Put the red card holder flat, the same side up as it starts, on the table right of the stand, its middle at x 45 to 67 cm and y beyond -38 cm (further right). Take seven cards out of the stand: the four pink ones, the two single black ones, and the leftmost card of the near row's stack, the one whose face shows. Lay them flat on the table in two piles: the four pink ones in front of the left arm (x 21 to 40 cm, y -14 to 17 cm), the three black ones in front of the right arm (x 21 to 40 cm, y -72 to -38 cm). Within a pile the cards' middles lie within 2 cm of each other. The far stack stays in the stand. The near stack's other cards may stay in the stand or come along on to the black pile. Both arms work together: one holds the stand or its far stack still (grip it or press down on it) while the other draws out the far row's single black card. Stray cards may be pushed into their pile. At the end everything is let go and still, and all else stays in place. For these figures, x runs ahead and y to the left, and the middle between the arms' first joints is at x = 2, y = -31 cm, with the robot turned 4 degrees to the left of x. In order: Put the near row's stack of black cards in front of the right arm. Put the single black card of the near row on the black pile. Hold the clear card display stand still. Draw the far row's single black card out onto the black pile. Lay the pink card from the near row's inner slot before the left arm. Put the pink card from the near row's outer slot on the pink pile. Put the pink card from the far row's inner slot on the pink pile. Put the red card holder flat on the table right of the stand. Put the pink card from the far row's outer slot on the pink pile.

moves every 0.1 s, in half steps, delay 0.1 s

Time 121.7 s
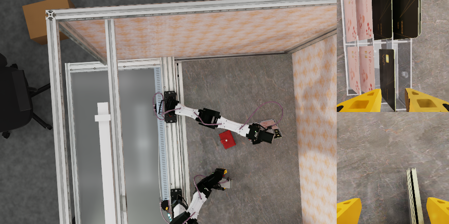C591 R601984146575566504500505400069 L645969212538591484520475405024

R492532497503496507500
R492526497501498506500
R497514501
R501504503
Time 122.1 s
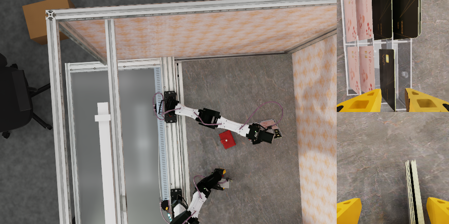C591 R600987146574567505501506400069 L645969212538591484520475405024

hold
hold
R499502497
R499502497
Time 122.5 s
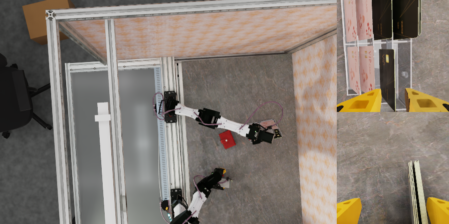C591 R601987146574567506502507400069 L645969212538591484520475405024

R499502497
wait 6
R498502503
R497502508
R499500513
R500496519
R503490525
R504486531
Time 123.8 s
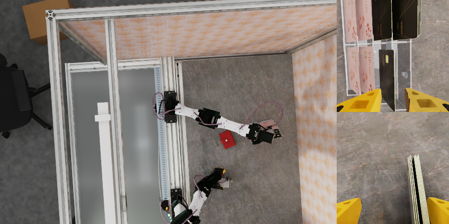C591 R600990146572569505501507400069 L646969212539591484520475405024

R508480529
R507480523
R507480516
R506480513
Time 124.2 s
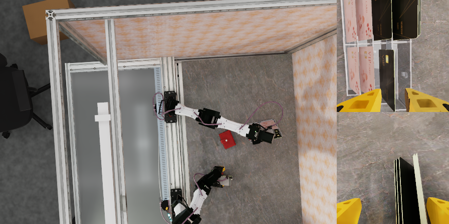C591 R600990149572569506501507400069 L646969212539591484520475405024

R507462511
R507442511
R507416511
R507394511500500493500
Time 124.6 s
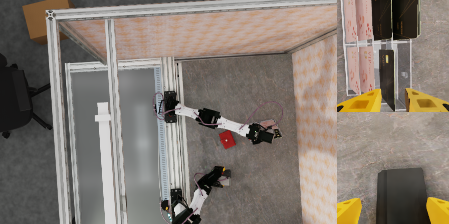C591 R600988149571570505501506400069 L646969212539591484520475405024

R504404509500500493500
R500430504
R494460499
R496470500
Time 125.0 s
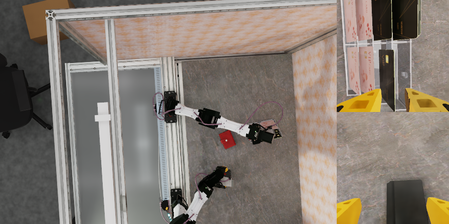C591 R601978150573569505501507400069 L646969212539591484520475405024

R500466504
R504462509503498492500
R505460510503498492500
R505460510504498490500
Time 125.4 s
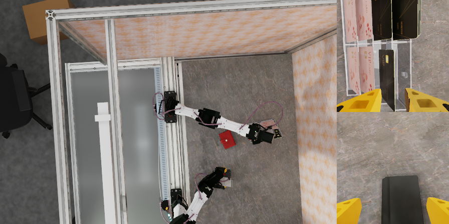C591 R600979149571570504501505400069 L646969212539591484520475405024

R505464510503500492500
R503480507
R502494501
R499502497
